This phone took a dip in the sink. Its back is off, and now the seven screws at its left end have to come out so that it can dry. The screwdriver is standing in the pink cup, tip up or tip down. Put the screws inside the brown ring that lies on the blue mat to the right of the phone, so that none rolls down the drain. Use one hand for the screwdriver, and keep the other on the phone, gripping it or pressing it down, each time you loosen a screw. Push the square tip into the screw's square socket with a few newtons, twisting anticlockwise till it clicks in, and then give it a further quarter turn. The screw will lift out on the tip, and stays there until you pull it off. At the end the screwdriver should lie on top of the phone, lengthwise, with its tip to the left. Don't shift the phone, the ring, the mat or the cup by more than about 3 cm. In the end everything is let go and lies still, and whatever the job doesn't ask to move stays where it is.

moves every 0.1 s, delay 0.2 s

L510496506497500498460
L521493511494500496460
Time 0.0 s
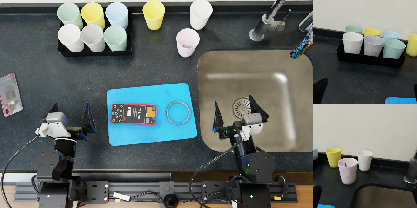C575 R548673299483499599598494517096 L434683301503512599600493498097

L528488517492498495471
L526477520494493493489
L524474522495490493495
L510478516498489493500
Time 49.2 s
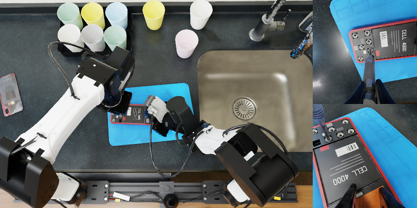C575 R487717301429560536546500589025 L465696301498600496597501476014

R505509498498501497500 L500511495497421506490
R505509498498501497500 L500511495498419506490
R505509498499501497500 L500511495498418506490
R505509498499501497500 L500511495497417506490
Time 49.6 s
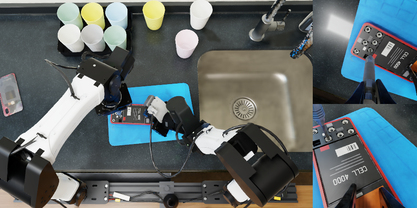C575 R487717301429560536546500589025 L465696300498600496590503543014

R505509498498501497500 L500511495497417506490
R505509498498501497500 L501502497500440503490
R505509498498501497500 L502493498503463500490
R505509498499501497500 L502486499505481498490
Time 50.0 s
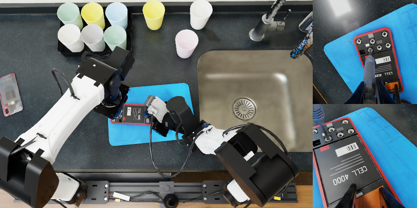C575 R487717301429560536546500589025 L465696300498600496534505594014

R505508498499501497500 L501478499508490496490
R505509498498501497500 L501468499512494494490
R505509498498501497500 L500463498514496493490
R505496498499501497500 L500473498511521497490
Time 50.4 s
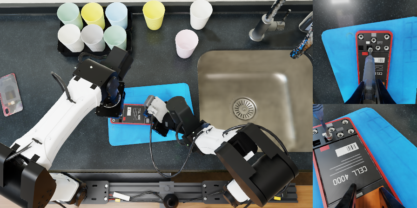C575 R487717301429560537546500589025 L465692300501600500513500599014

R505482498499501497500 L501486498508546503490
R513476500 L501496498505566508490
R518470505 L501498498505576510490
R525469511505500504500 L509498502504562505490
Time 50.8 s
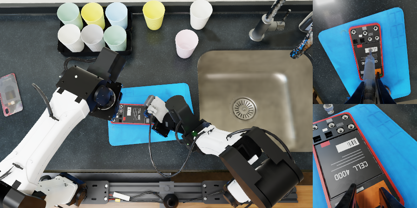C575 R489717299432565534547502588025 L465685300506599510534488593014

R532468514507498505500 L518497506501545501490
R530472509507496506500 L522497508499530498490
R530477505507493506500 L529495511498524495490
R531479503507492506500 L534494510498522494490
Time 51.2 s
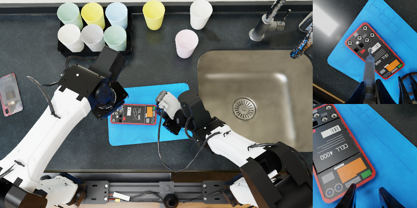C575 R500713302437568536552503585025 L466686301506599509578489561014

R527480502507492506500 L533494508498519494490
R518485503508492506500 L537495508497521493490
R512491503508492506500 L541495509496522491490
R503498502507492505500 L546497510496525490490
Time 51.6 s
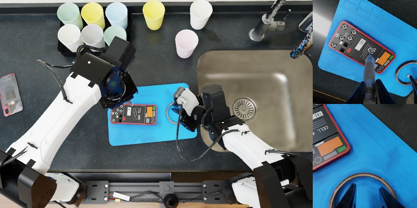C575 R512712304437568536553504585025 L473686306512599506588487545014

R496503501506493504500 L547499508495526489490
R494499500505494504500 L548500506496526488490
R496494499504495504500 L548500505496525488490
R496489500505496504500 L536498500497519491490
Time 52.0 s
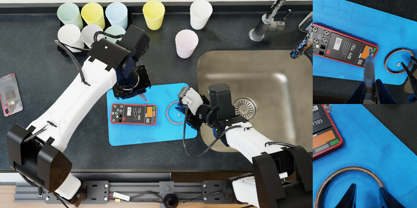C575 R515715305435567536550502586025 L485687311520598498595482526014

R496488500505496504500 L533500498498517491490
R496489501505496504500 L530501497498516492490
R497489501505497504500 L531502497498516492490
R496490500504497504500 L527502496498513494490
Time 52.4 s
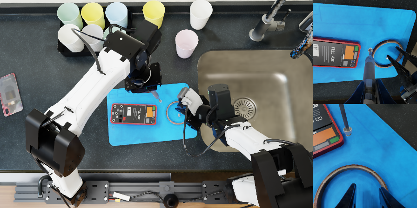C575 R515715305434567536550503587025 L494689313526596491596475509014

R498492500503498503500 L523501495499511495490
R499492502503499502500 L520501494499509496490
R500494502 L518502493499508497490
R500497501 L517503493499507497490
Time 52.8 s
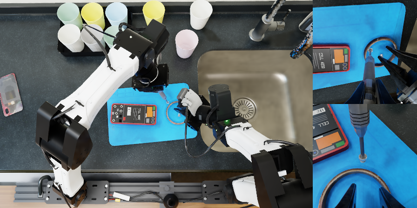C575 R514714305431564535547502588025 L499691313528595487596471499014

L517503494499506497490
L517503495499506497490
L517504495499506497490
L515502496499505497490
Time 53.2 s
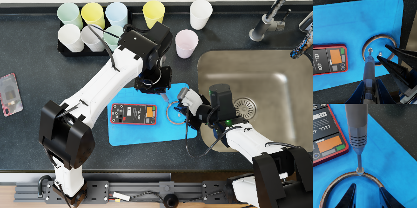C575 R514713305431563536546501589025 L501693312528595485596471495014

L514499496500504497490
L513498497500503497490
L512498496500502497490
L512498496499502498490
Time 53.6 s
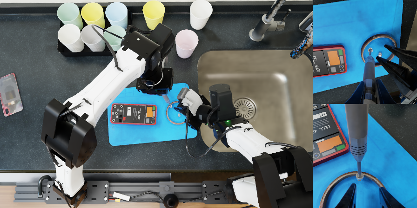C575 R514713305431563536546501589025 L502694311528595484595471492014

L511498495499502498490
L509498496
L506498499
L503498501
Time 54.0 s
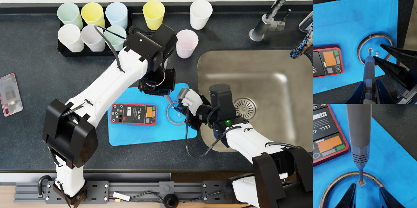C575 R514713305431563536546501589025 L504694310528594483595470491014

hold
hold
hold
hold
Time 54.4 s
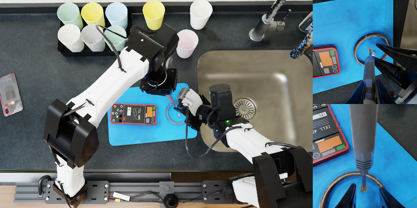C575 R514713305431563536546501589025 L505693311530594483594468490014

R497504504 L500500500507522496490
R493508507 L500500500515545492490
R493511506 L500500500521563489490
R493513503496500499500 L499500500524572488490
R494508502497500500494 L499500500518554491490
R495504502497500500494 L500500500512534494490
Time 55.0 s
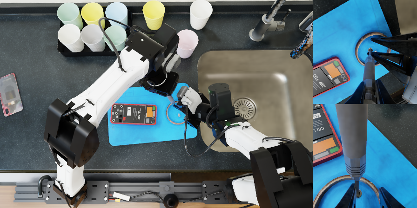C575 R513714307431562538547499588025 L505693311530594483580466451014

R495503502 L500500500506518497490
R495503501 L499500499503509499490
R495503501 L499500499502505499490
R495503501 L499500500501503500490
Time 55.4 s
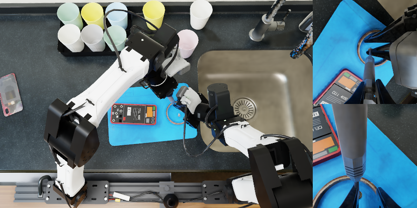C575 R513715307431562538548499588020 L505693311530594484556468424014

R497502502499499500487
R498501502499499500487
R499501501500500500495
hold
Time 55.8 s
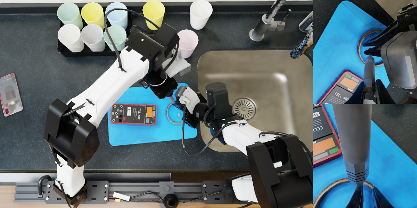C575 R512715307431562536547501588010 L505693311530594484553469421014

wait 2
L500495499500500499490
L500490499502500498490
L498484498503500498490
L497477497504499498490
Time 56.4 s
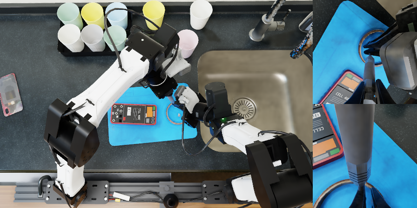C575 R511715307431562536547501588008 L505694311530594484553470421014

L495471497506499497490
L494466496507499497490
R502501499499500499518 L486468494510507498490
R502501499499500499518 L480476494513514500490
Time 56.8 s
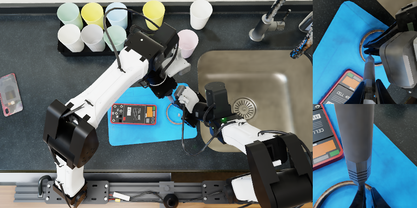C575 R511715308430562536547501588008 L504692311530594486553471420014

R501501499499500499510 L473486494514519503490
L468494495515522506490
R499499499 L465497496514523507490
R499498499 L464496496515524508490
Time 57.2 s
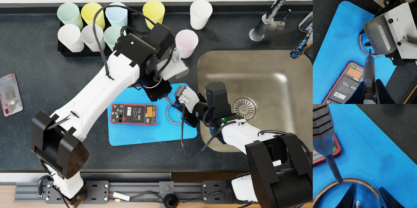C575 R512716308432563537548500588025 L500686308529595490542478412014

R499498500 L463495497515524508490
R499497500 L462495498514524508490
R498497500 L461496498513524509490
R498497500 L462497497513524510490
